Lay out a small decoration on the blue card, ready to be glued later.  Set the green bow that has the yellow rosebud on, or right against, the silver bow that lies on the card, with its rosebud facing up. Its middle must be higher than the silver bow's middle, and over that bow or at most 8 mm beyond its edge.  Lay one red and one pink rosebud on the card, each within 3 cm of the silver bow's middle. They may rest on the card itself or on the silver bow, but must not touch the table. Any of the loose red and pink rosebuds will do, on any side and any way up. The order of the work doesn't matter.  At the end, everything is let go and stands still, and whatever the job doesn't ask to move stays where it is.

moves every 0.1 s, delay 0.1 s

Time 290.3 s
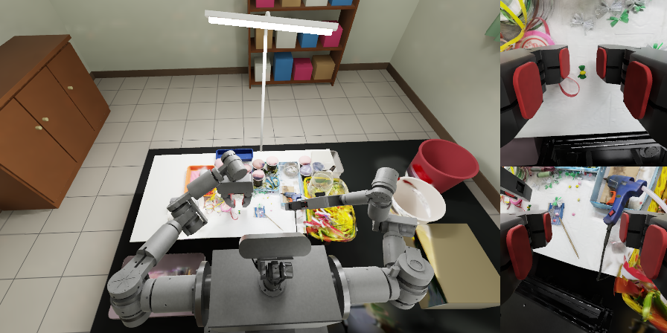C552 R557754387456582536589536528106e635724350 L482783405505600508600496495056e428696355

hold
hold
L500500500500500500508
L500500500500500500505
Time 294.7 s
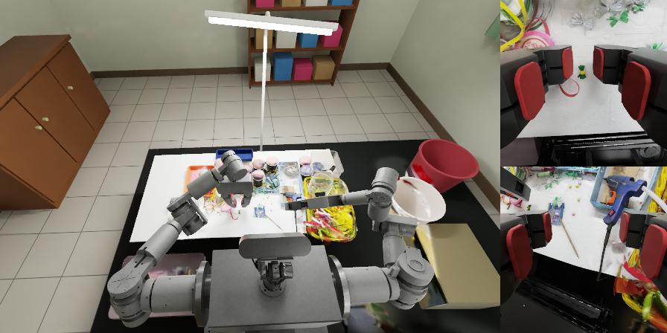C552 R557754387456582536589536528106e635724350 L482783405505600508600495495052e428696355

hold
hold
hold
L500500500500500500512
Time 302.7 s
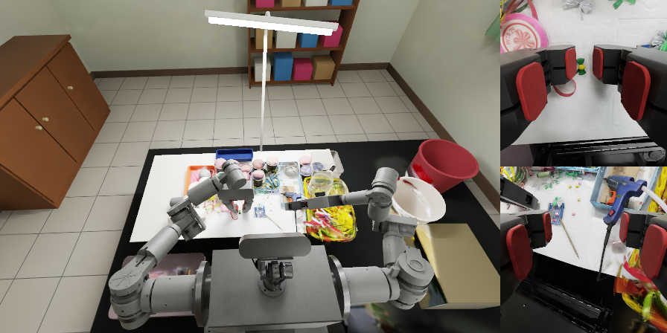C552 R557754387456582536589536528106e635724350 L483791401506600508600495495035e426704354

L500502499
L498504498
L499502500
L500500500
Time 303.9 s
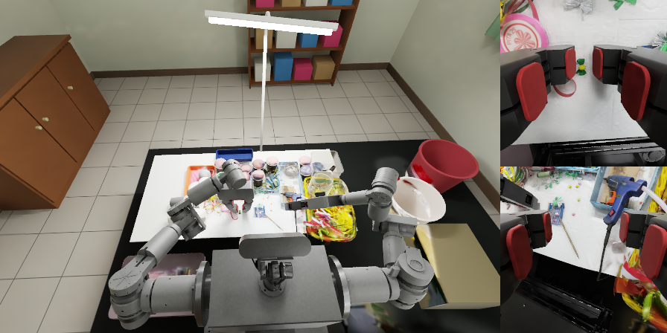C552 R557754387456582536589536528106e635724350 L483791401506600508600495495033e426704354

hold
hold
hold
hold
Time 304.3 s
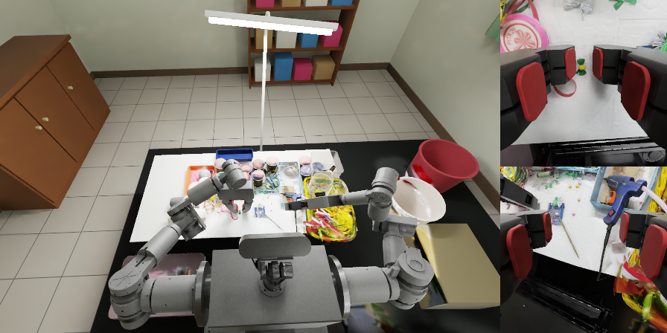C552 R557754387456582536589536528106e635724350 L483791401506600508600495495034e426704354

hold
hold
hold
hold
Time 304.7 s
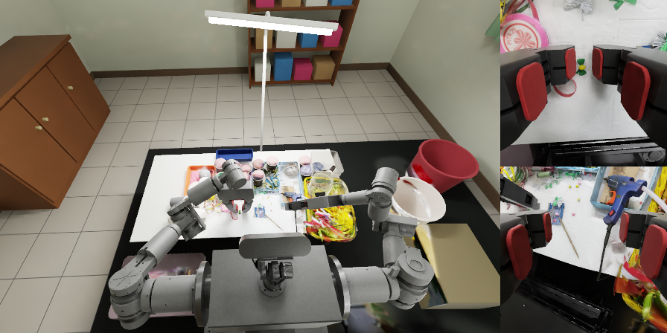C552 R557754387456582536589536528106e635724350 L483791401506600508600495495034e426704354

hold
hold
hold
hold
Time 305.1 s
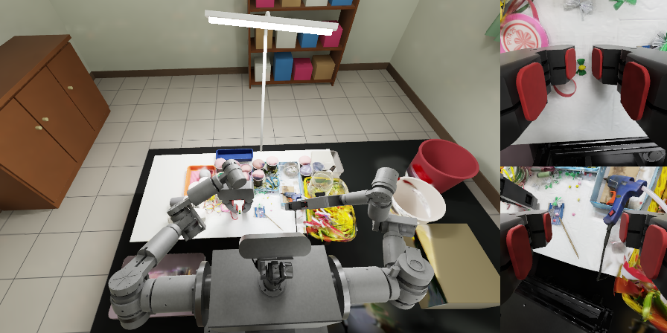C552 R557754387456582536589536528106e635724350 L483791401506600508600495495034e426704354

hold
hold
hold
hold
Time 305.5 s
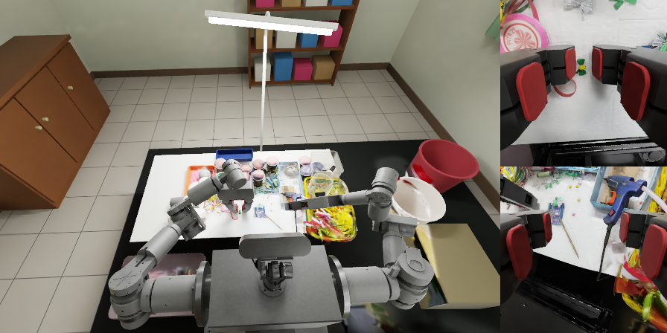C552 R557754387456582536589536528106e635724350 L483791401506600508600495495035e426704354

hold
hold
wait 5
L499501500500500500492
L498502499500500500492
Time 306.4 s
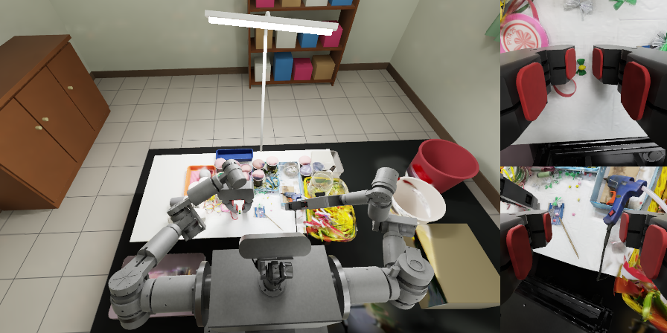C552 R557754387456582536589536528106e635724350 L483791401505600508600495495028e426704354

L498502499
L499502500
L500502500
L500502500
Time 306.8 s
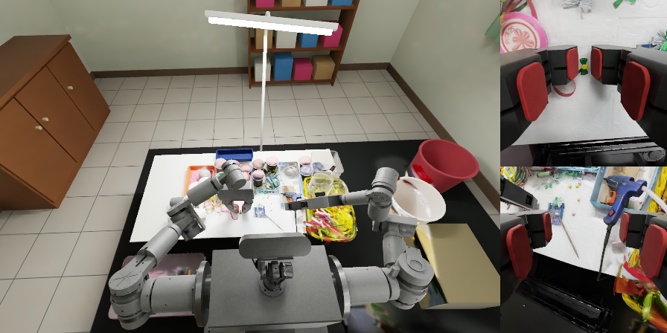C552 R557754387456582536589536528106e635724350 L483791401506600508600495495024e426705353

L500502500500500500476
L500503500500500500476
hold
hold
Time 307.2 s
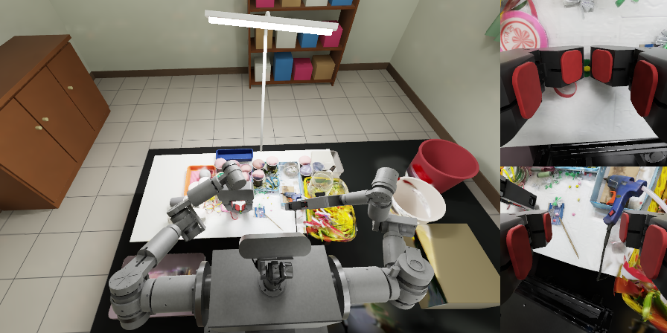C552 R557754387456582536589536528106e635724350 L483792401506600508600495495002e426705353

L500495500
L500491500
L500484500
L500478499
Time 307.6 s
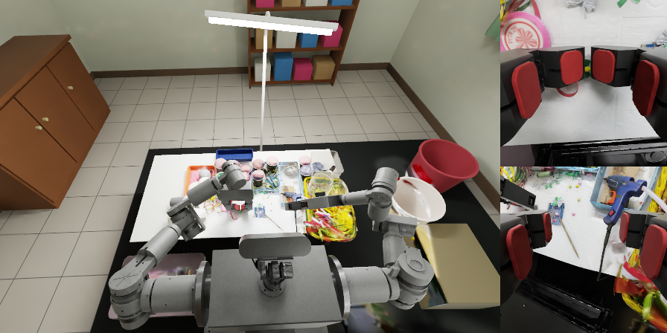C552 R557754387456582536589536528106e635724350 L482790401505600508600496495002e426704354

L500487500
L500497500
hold
hold
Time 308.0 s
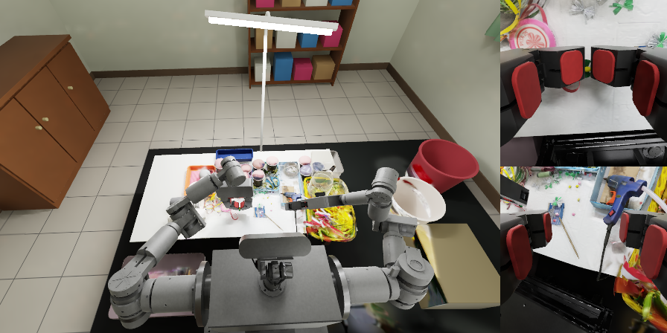C552 R557754387456582536589536528106e635724350 L482786401505600508600496495002e427701354

hold
L503496499499492499498
L506491499498484498498
L510492498498482498498
L511494498498482498498
L512495498498482498498
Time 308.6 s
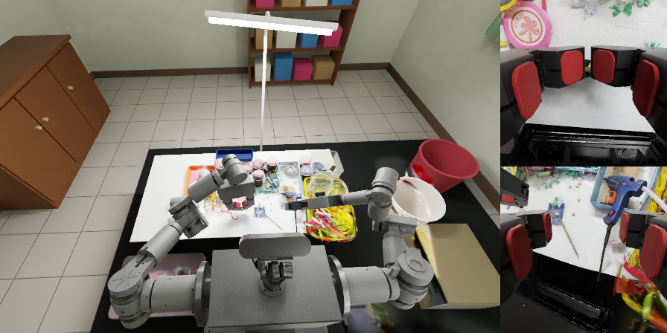C552 R557754387456582536589536528106e635724350 L486783400507600506598492520002e430700354

L512496498498482498498
L513497497498482498498
L513498498498482498498e505492500
L513498498499482498498e503491501
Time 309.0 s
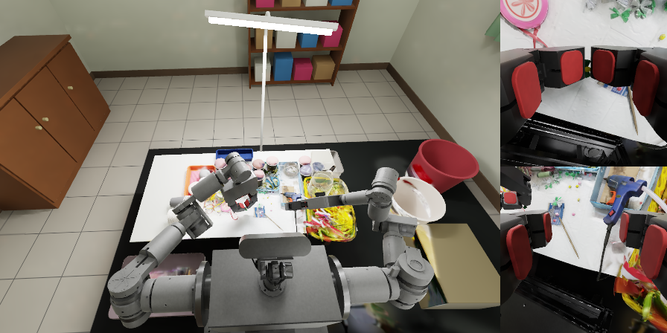C552 R557754387456582536589536528106e635724350 L491782399508600505588490547002e434698353

L513498497498482498498
L512499497498482498498
L513499497498482498498
L512500498498482498498
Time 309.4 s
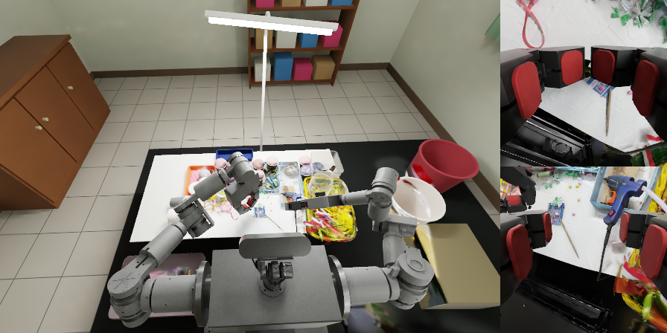C552 R557754387456582536589536528106e635724350 L496781399510599505571489569002e436695353

L513500498498482498498
L513501498498482498498
L513502497498482498498
L513503497498482498498
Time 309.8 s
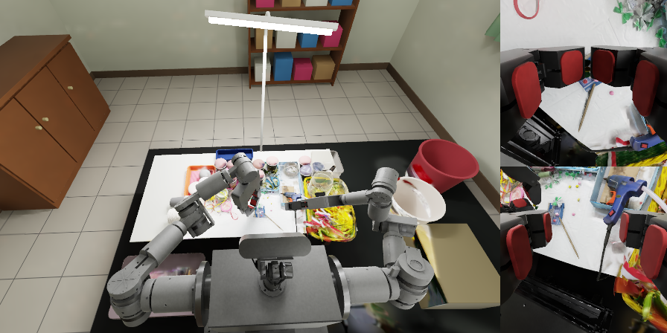C552 R557754387456582536589536528106e635724350 L501782398512599505549490587002e437693353

L512503497498482498498
L510506498498482498498
L508509499498482498498
L505505499499490499498
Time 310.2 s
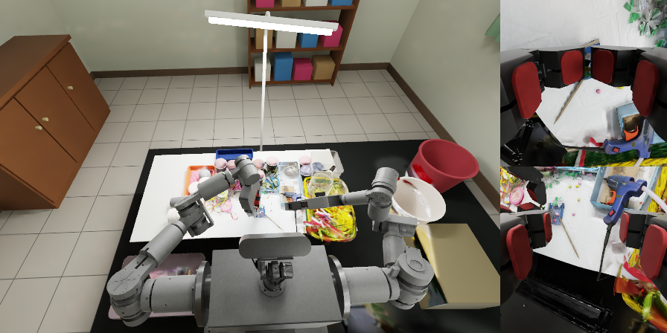C552 R557754387456582536589536528106e635724350 L506784397513599506523491597002e437692353

hold
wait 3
L499502500
L499504499
L499504499
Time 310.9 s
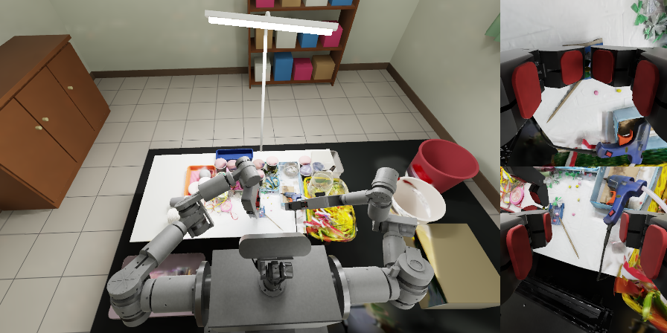C552 R557754387456582536589536528106e635724350 L506785397513599506522491597002e437693353

L499503499
L500502499
L500502499
L499502499
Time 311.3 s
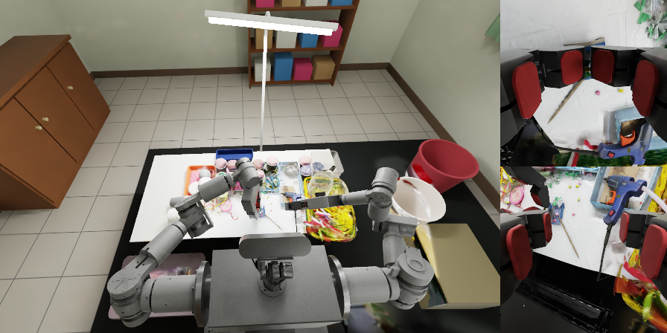C552 R557754387456582536589536528106e635724350 L506786396513599506522492597002e437694353

L500503499
L500503499e504503498
L499502500
hold
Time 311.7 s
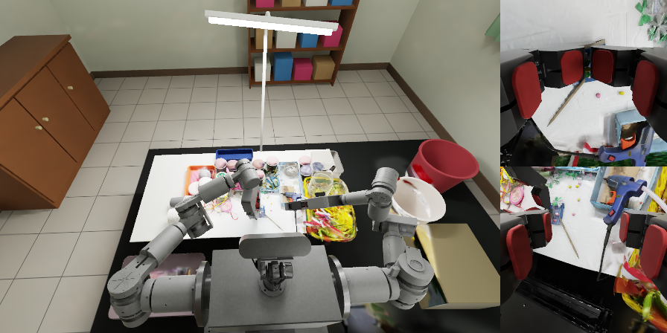C552 R557754387456582536589536528106e635724350 L506787396513599506521491597002e437695353

L500501500
L500502500
L501503500
hold
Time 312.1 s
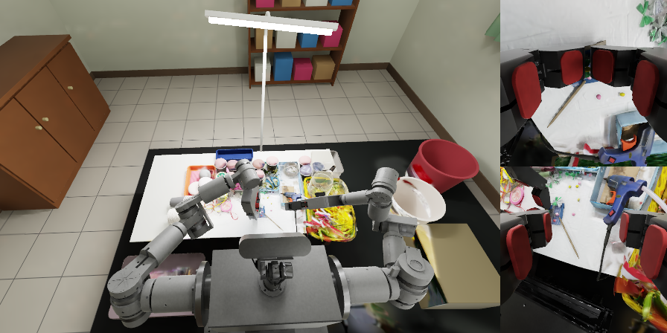C552 R557754387456582536589536528106e635724350 L506788396513599506521491597002e437696353

L500501499
L500502499
hold
hold
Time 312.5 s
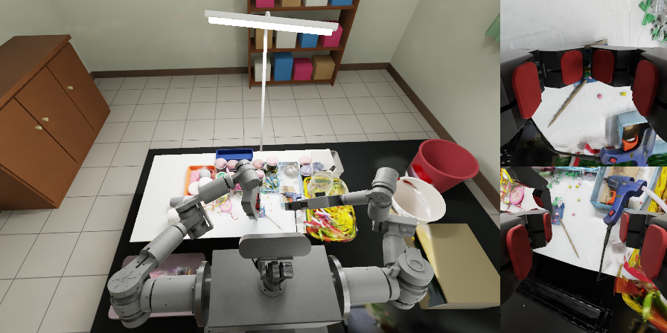C552 R557754387456582536589536528106e635724350 L506788396513599506522492597002e437696353

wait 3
L500500500500501501514
L500499500500501501507
L500497500500500500511
L500496500500500500511
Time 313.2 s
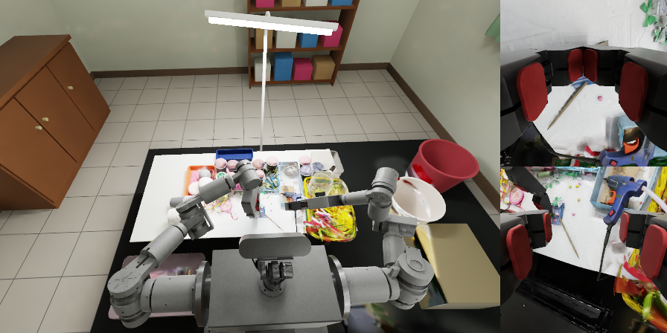C552 R557754387456582536589536528106e635724350 L506789396513599505522492597009e437695353

L500494500500500501521
L500491500500500501517
L500488500500500500515
L500485500500501500521
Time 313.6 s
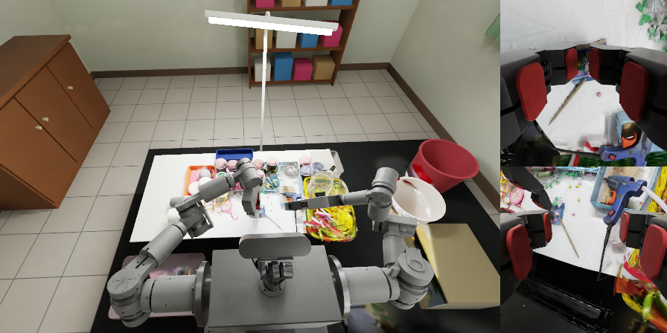C552 R557754387456582536589536528106e635724350 L506785396513599506522492597039e437692353

L499482500500501500514
L500480500500500500521
L488470498501505502540
L475460497503511503540
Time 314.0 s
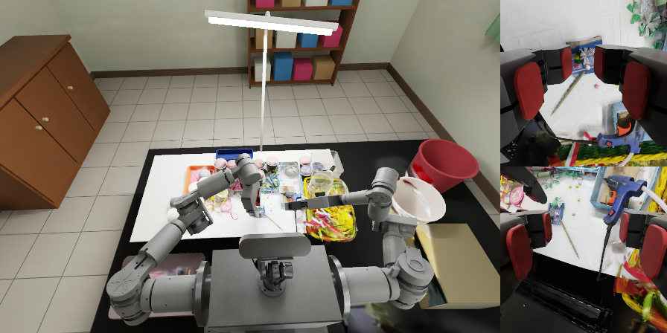C552 R557754387456582536589536528106e635724350 L504775395512599506525491597082e435688354

L463465495503513502526
L456473493503513502530e472511507
L452479493503513503506e473517505
L449484493503513503500
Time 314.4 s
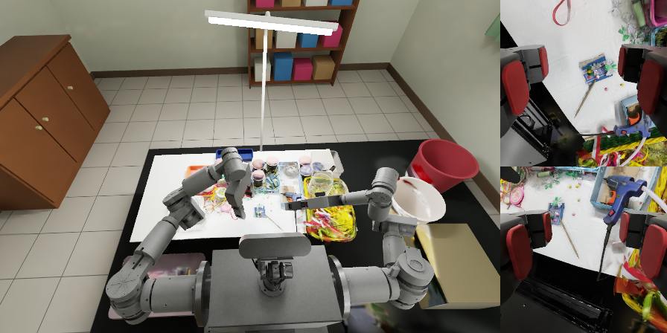C552 R557754387456582536589536528106e635724350 L487762392510599509544487589106e423687356

L450487492503513503500
L449489492503512503500
L471495495502507502500e483509500
L493499498e500506499
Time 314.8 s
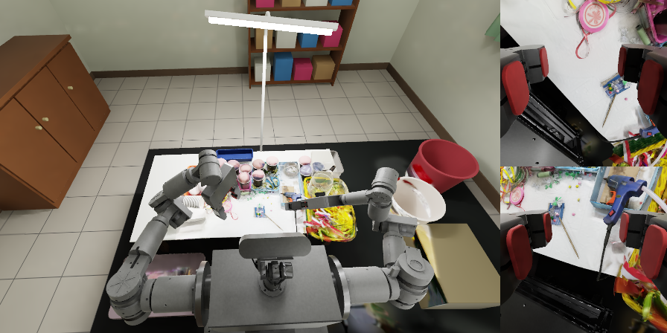C552 R557754387456582536589536528106e635724350 L468757389508599512557486581106e412690357

hold
hold
hold
hold
hold
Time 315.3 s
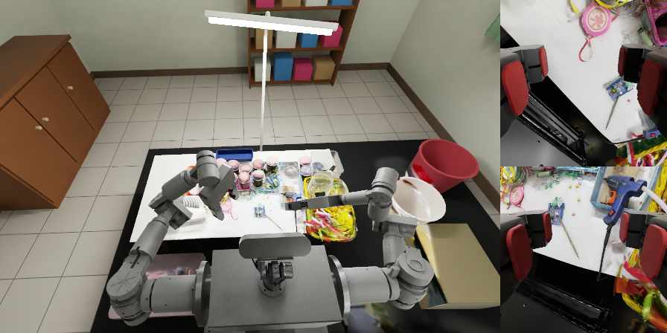C552 R557754387456582536589536528106e635724350 L469758388508599512558486580106e412692357

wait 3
L509504501497496494500
L518507502494493489500
L521509503492492487500
L521509502492492487500
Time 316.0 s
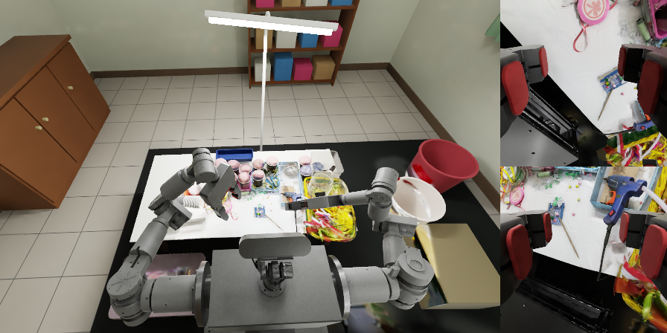C552 R557754387456582536589536528106e635724350 L475760389520598506549484586106e409697356

L520510502493492487500
L520511502493492487500e495528493
L519512502492492488500e496529492
L518513503493492488500
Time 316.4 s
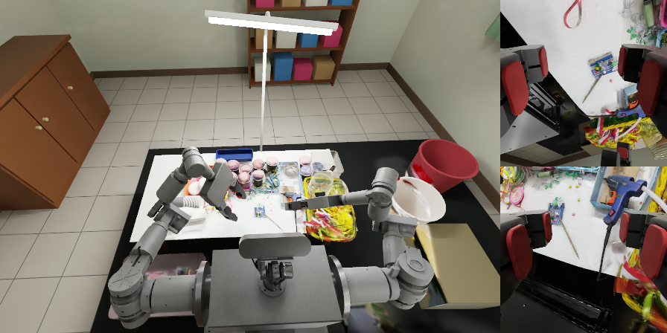C552 R557754387456582536589536528106e635724350 L483764391538592500535485592106e405707353

L519513502493492487500
L518514501492492487500
L518514502493492487500
L518515501493492487500
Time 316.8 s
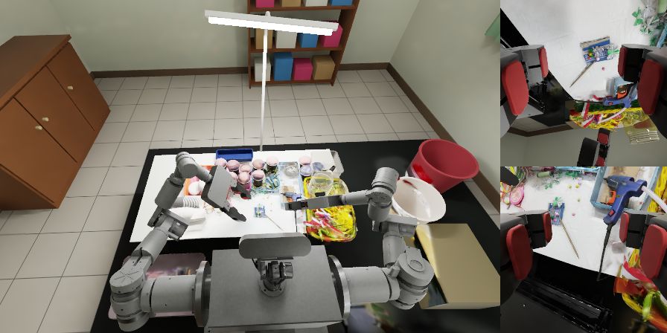C552 R557754387456582536589536528106e635724350 L492770392556583497521489597106e403719348

L516517501492492488500
L516516501492492487500
L517516501493491487500
L516517501493491488500
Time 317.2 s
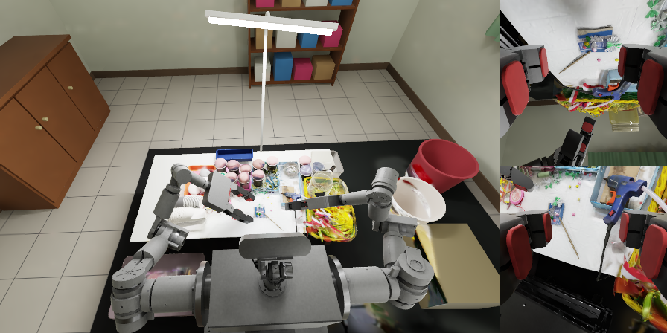C552 R557754387456582536589536528106e635724350 L499776393572569497507497600106e401730341

L509511500495496493500
L502503500
hold
hold
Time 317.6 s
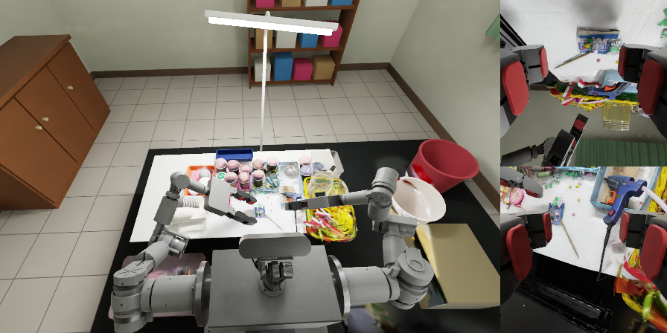C552 R557754387456582536589536528106e635724350 L501780392576565497504501600106e400736336

hold
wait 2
L490485499503501503500
L481470498506503507500
L474469497507504509500
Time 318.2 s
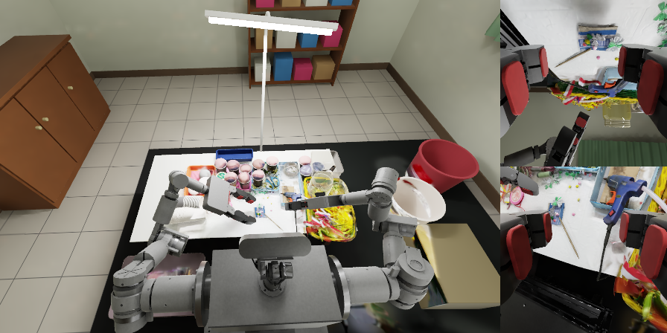C552 R557754387456582536589536528106e635724350 L497773393573568499505496600106e399732338

L470472495506504509500
L467477494506504508500
L466479493507504508500
L464483492506504509500
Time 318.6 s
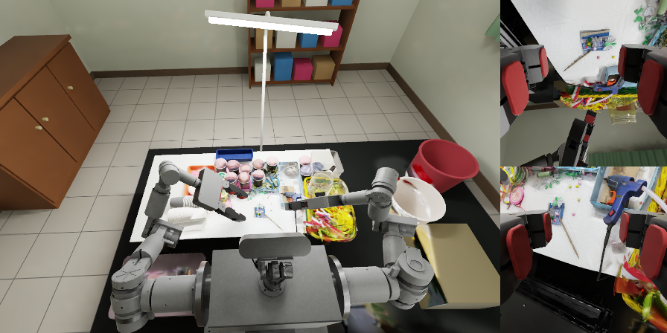C552 R557754387456582536589536528106e635724350 L484763389564577501513488599106e394724343

L462485491506504509500
L478492495504502505500
L495498499
hold
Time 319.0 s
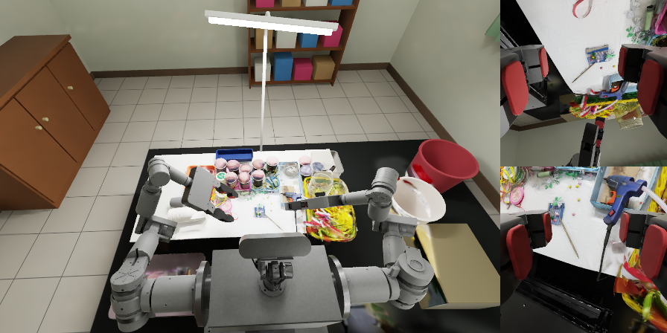C552 R557754387456582536589536528106e635724350 L474758387557582504517483597106e390719345

hold
hold
hold
hold
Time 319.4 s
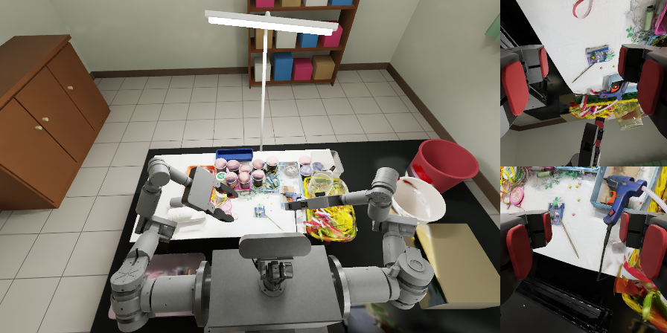C552 R557754387456582536589536528106e635724350 L474758387557582504517484597106e390719345

hold
hold
hold
hold
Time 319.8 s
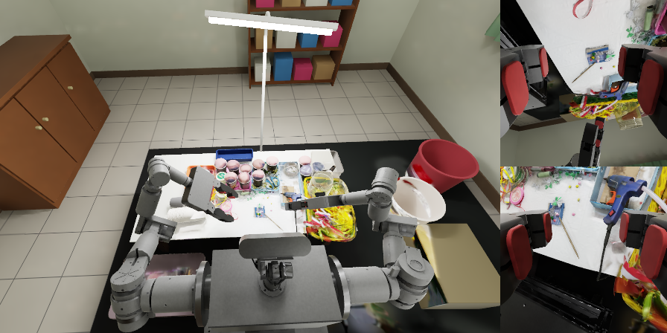C552 R557754387456582536589536528106e635724350 L474758387557582504517484597106e390719345

hold
hold
hold
hold
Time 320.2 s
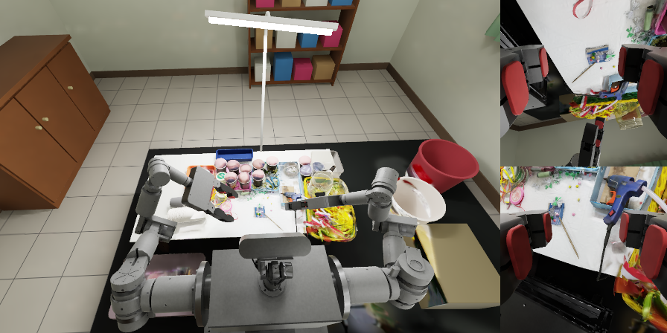C552 R557754387456582536589536528106e635724350 L474758387557582504517484597106e390719345

done
